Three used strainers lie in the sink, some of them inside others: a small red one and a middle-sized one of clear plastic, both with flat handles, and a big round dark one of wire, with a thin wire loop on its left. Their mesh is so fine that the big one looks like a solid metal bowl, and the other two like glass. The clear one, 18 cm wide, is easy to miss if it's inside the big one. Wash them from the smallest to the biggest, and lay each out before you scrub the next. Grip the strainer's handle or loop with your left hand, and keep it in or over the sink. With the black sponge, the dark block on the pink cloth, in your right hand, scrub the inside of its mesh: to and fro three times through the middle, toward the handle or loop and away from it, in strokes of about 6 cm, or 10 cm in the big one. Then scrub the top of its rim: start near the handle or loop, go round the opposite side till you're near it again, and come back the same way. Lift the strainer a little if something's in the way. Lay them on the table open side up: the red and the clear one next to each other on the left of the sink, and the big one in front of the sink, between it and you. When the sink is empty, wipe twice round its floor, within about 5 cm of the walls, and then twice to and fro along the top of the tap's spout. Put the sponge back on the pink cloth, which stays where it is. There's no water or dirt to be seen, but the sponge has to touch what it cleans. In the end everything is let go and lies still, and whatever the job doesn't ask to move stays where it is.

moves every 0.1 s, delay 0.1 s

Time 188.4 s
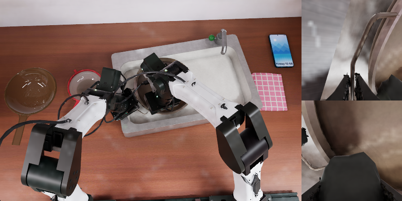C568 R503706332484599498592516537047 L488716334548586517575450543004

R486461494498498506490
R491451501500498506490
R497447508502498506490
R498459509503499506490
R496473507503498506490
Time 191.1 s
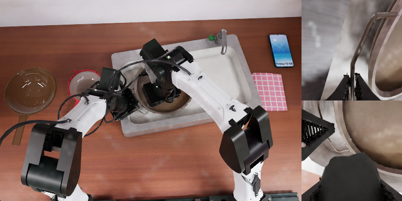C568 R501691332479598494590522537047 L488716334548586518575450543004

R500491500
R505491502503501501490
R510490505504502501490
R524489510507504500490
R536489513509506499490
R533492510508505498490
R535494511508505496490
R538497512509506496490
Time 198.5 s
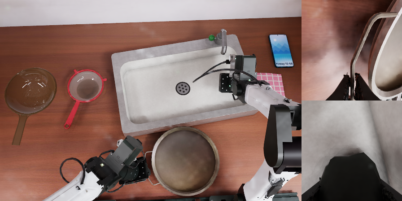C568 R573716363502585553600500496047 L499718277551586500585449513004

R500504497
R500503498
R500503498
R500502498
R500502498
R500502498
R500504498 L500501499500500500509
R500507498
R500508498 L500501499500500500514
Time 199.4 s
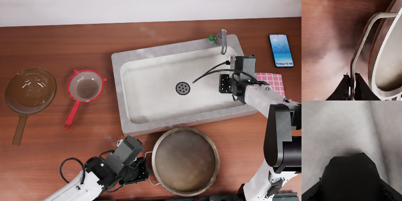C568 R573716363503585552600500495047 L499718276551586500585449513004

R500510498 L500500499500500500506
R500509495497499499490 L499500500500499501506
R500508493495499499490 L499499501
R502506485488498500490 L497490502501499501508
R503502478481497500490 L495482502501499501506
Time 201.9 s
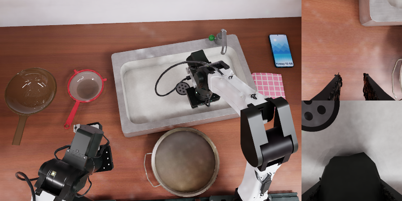C568 R540716341506600506596493527047 L464692289511593536598484510021

R446505485498495505490 L466478520515496516500
R445505487498495505490 L469477519515497515500
R445505488498494505490 L470478517514497515500
R444505487498494506490 L474481514511497513500
R444505486499494506490 L478483511509497511500
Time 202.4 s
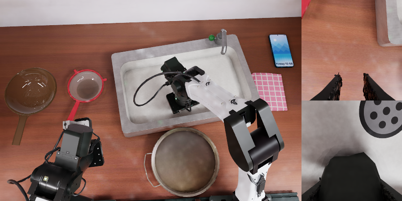C568 R524716337505600509593493535047 L456688294499588547599495511021

R445505486499494506490 L481485509508497509500
R444505487500492506490 L484486507507497507500
R444504488502491507490 L487488505505497506500
R445504489503490508490 L489490504504497505500
R444505492505489509490 L489490504504497505500
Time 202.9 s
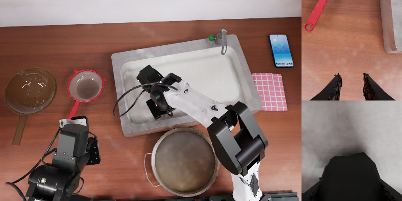C568 R506716333501599513589493544047 L453686296495586550599500511021

R443506496506488509490 L490490504504497505500
R453506497504490508490 L490490504504497504500
R463508509507489509490 L490490504504497504500
R470510521510488511490 L491490504504497504500
R477510529511486511490 L491490504504497504500
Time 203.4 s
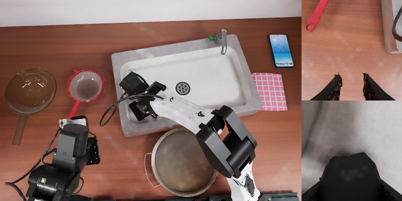C568 R489716336487595527584497554047 L453686296494586550599501511021

R487510530510486509490 L491490504504497504500
R495509521506489506490 L491490504504497504500
R498507523504493504490 L491490504504497504500
R496505529505495505490 L491490504504497504500
R494503536507497507490 L492490503504498503500
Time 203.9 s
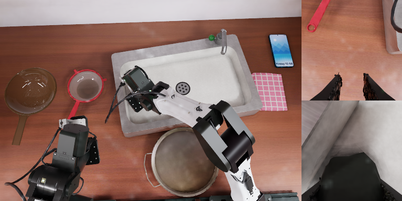C568 R484716346471588537577499564047 L452686296492586551599502511021

R495501542508499507490 L495491503503498502500
R496500544508500507490 L497493502
R496498543508501507490 L498496502
R511497536507504506490 L499496501
R525497529506506505490 L500497501
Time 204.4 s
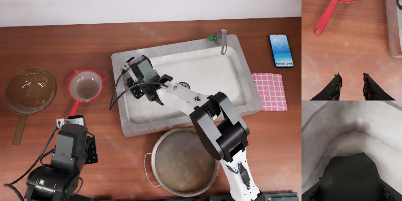C568 R483717362463580547578499562047 L451685296490584553599504513021

R527497521504506504490 L500497501
R533499512502506502490 L500497501
R535495508502507502490 L500497501
R543493507502509502490 L500497501
R550493509502511502490 L500498501
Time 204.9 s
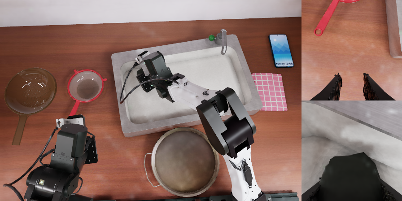C568 R494717369464575555583500556047 L451684296489584553599504513021

R551493510503511502490
R550492509503511502490
R535492506502508501490
R534493506503509501490
R537495506504510502490
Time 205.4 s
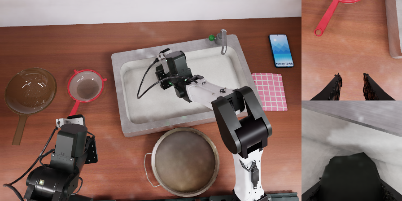C568 R512717373470573561589500545047 L451684297490584553599504513021

R543495507505511502490
R538495506503510501490
R533497504503509501490
R529498503503509501490
R529499503503509501490
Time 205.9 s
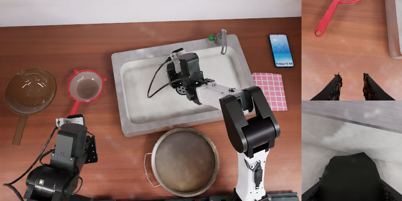C568 R522718375473569567593500538047 L451684297490584553599504513021

R528500503502508501490
R526501502502508500490
R524501501501507500490
R522502500500507500490
R522502500500507499490
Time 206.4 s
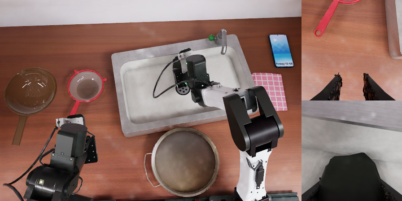C568 R528718376475566571594501533047 L451684297490584553599504513021

R523502500500507499490
R525503500500508499490
R522503500500507499490
R520503500500506499490
R518503499499506498490
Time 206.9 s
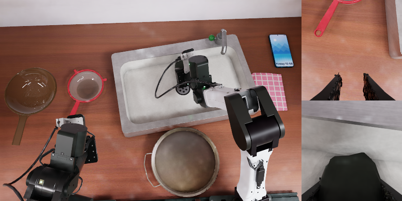C568 R530718377475564573595501531047 L451684297490584553599504513021

R517502499499506498490
R516502499499505498490
R516502499499505498490
R516502499499505498490
R515502499499505498490
R515502499499505498490
R514502499499505498490
R514502499499505498490
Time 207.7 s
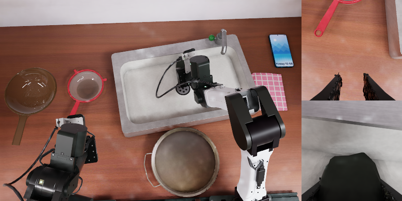C568 R531718377476564573595501530047 L451684297490584553599504513021

R513502498499505498490
R513502498499505498490
R513502498499505498490
R513502498499504498490
R513502498499504498490
R511502499499504499490
R509502499499503499490
R508502499499503498490
R508502499499503498490
R508502499499503498490
R508502499499503499490
R508502499
R508502499
R507502499
R523503500501506499490
R538505501504510500490
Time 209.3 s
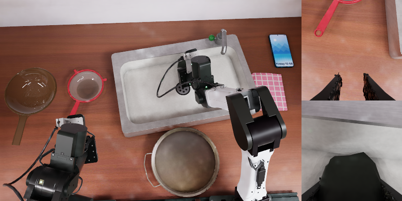C568 R533718377478564574596501528047 L451684297489584553599504513021

R546507501504513500490
R549506492502516499490
R548506483500518499490
R546506479499518498490
R548506484498518498490
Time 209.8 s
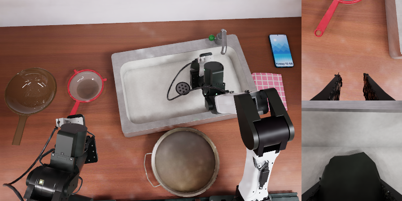C568 R547718375487559580599502515047 L451684297489584553599504513021

R551506490498517498490
R552506493498516498490
R551505491494514498490
R549503488490512498490
R538500481484508498490
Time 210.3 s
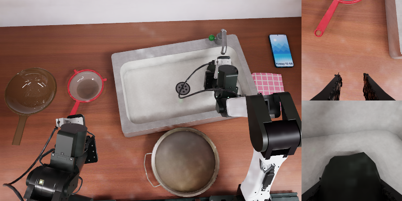C568 R565718372501562578600502497047 L451684297489584553599504513021

R526498478480504499490
R517496476479500499490
R509496478479497500490
R504497479479495501490
R500498480479494502490
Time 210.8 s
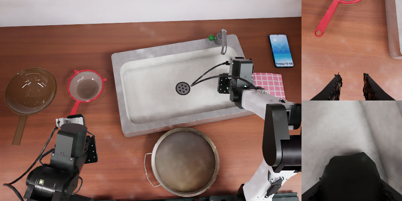C568 R574717364507582557600498491047 L451684297489584553599504513021

R498502480479493503490
R497506479478493503490
R496510478478493503490
R495514480477492503490
R493517478476492504490
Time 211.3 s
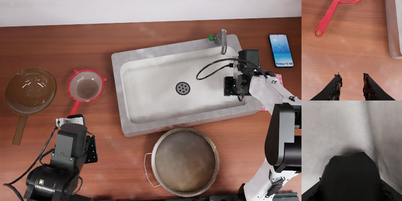C568 R577716355506596527600495496047 L451684297489584553599504513021

R492519475476493504490
R477519475480491504490
R462519474484490504490
R461520477487490504490
R450520477488489505490
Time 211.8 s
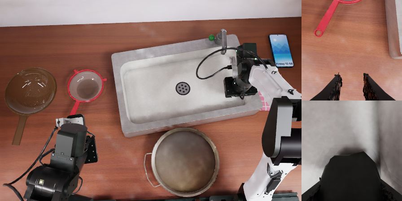C568 R576716351509599512600491502047 L451684297489584553599504513021

R439520476489488508490
R431520475490488510490
R426520474490488511490
R423520472490488513490
R434520474490490514490
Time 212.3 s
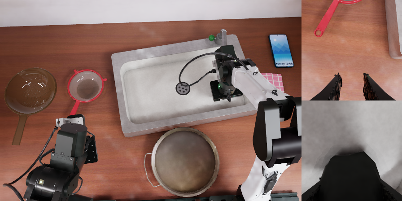C568 R564716348516598511598483512047 L451684297489584553599504513021

R436520473489491515490
R432520472489491515490
R422520470489489515490
R432520472489490516490
R435520473489491515490
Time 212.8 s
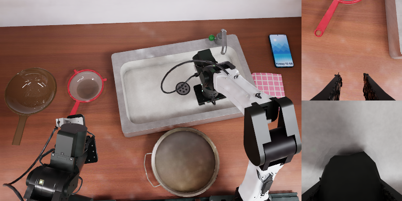C568 R550716345515598512596482520047 L451684297489584553599504513021

R434520473489491515490
R424520472490490514490
R434520474489491514490
R436520475489492514490
R434520474489491514490
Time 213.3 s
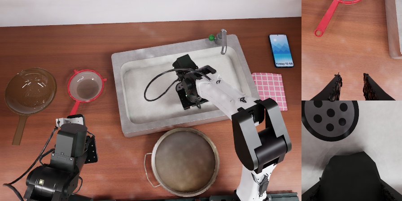C568 R537716342513598514595483527047 L451684297489584553599504513021

R423520472490489514490
R433521472489491514490
R436521472488491513490
R434521472489490513490
R424521471491487514490
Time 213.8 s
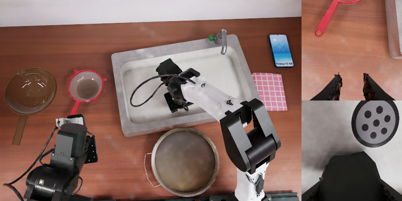C568 R524716340512598517593483532047 L451684297489584553599504513021

R434521471490489514490
R436521472491489514490
R433521473492488514490
R423522472494484515490
R434522473493486514490
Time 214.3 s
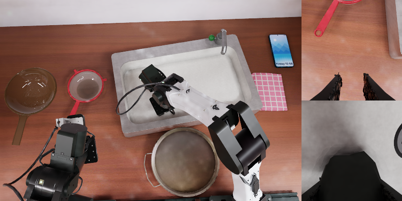C568 R510716338507597523590484540047 L451684297489584553599504513021

R440522472492487512490
R442523482495485513490
R436526490499481516490
R444528502501479517490
R458529509502479515490
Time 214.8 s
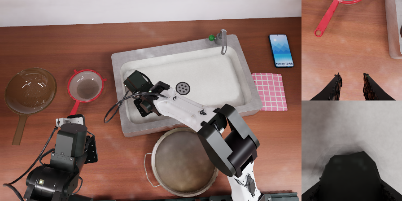C568 R494716341492594534587489548047 L451684297489584553599504513021

R474528499498483509490
R482528502497485507490
R484527513500487508490
R486527513500488507490
R490526517500491505490
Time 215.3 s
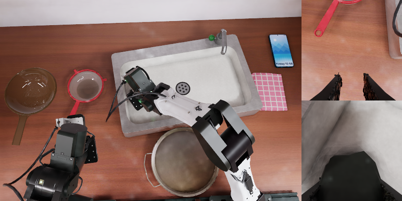C568 R485717350472586543580496560047 L451684297489584553599504513021

R490524523501493505490
R490523531502496506490
R499520534503499505490
R507517532503501505490
R509515525502501503490
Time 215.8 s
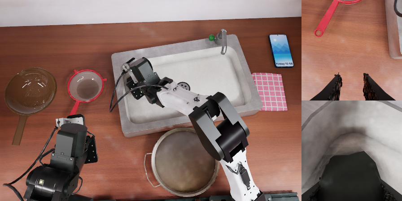C568 R483717362462578550579499561047 L451684297489584553599504513021

R515512517500502501490
R517510510499502500490
R518509506499502500490
R516508503499502500490
R515507500
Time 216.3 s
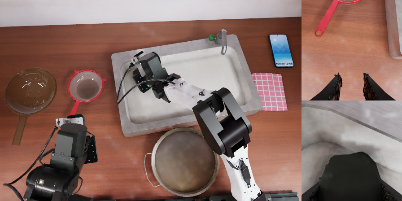C568 R489718369462575554581500558047 L451684297489584553599504513021

R516505500499502499490
R516505500
R515504500499502499490
R514503500
R513503500499502499490
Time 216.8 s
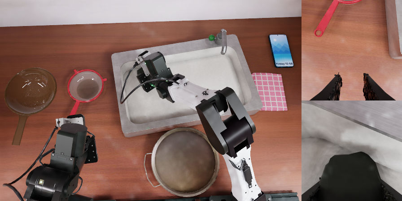C568 R493718369463575555583500556047 L451684297489584553599504513021

R510503499
R507503499
R505502498
R505502498
R505502498
R504502499
R504502499
